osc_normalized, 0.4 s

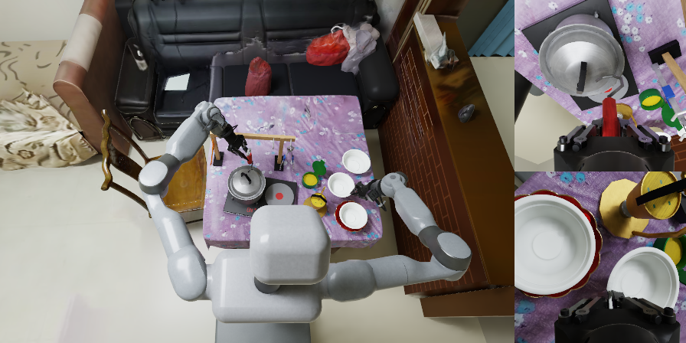R 463 -446 114, 26 25 -93, 68 64 36, 8. L 561 65 309, -26 -53 -81, 86 -51 6, 23. Camera -101 24 1463, 46 0 -89, 0 -100 0

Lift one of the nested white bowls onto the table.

[0.113, 0.028, -0.264, -0.008, 0.022, 0.067, 1.00, 0.000, 0.000, 0.000, 0.000, 0.000, 0.000, 1.00]
